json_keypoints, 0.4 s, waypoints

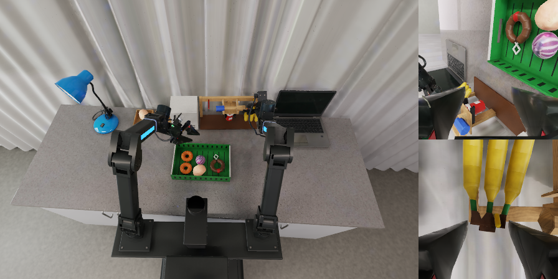R 614 -294 182, 89 4 -46, -5 100 -1, 54. L 408 31 190, 4 -81 -59, -6 58 -81, 62. Camera -133 -39 1094, 50 0 -86, 0 -100 0
{"right": {"points": [508.0, -298.2, 237.4, 616.3, -330.3, 182.7, 612.7, -256.8, 182.0]}, "left": {"points": [403.7, 128.1, 260.1, 405.6, 55.0, 156.5, 410.4, 7.0, 222.8]}}

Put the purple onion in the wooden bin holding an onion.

{"right": {"points": [471.2, -300.2, 256.1, 580.2, -330.2, 200.9, 572.4, -255.3, 196.3]}, "left": {"points": [374.6, 29.9, 222.4, 369.8, 51.4, 97.2, 373.0, -30.9, 110.8]}}
